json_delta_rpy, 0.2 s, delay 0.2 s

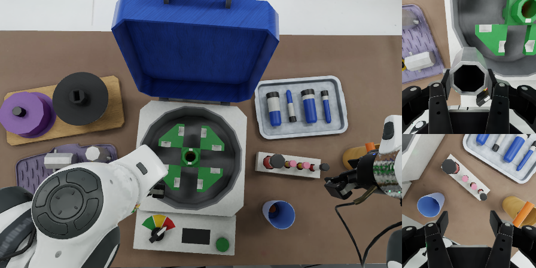R 448 -318 271, 0 0 -100, 56 -83 0, 67. L 416 141 237, 0 1 -100, -9 -100 -1, 49. Camera 444 9 851, 16 -2 -99, 0 -100 2

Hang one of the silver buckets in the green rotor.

{"right": {"grip": 0.76}, "left": {"position": {"x": -1.7, "y": -24.8, "z": -7.2}, "grip": 0.10}}
